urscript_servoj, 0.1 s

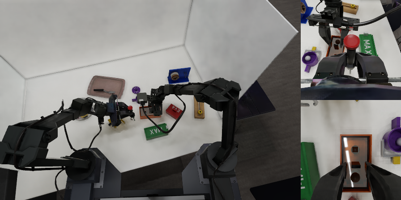R joints 35 24 27 34 32 -86, 295 -10 58, -2 37 -93, 100 5 0, 30. L joints -11 -9 58 105 -50 125, 228 88 182, 10 -78 -61, -99 -16 4, 13. Camera -118 6 942, 47 -2 -88, -5 -100 -1
servoj([0.6033, 0.4157, 0.4731, 0.5985, 0.5522, -1.5066]) # right
rq_move(143) # right
servoj([-0.1983, -0.1516, 1.0157, 1.8272, -0.8802, 2.1761]) # left
rq_move(208) # left

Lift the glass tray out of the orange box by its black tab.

servoj([0.6051, 0.4214, 0.4743, 0.6060, 0.5462, -1.5161]) # right
rq_move(141) # right
rq_move(254) # left
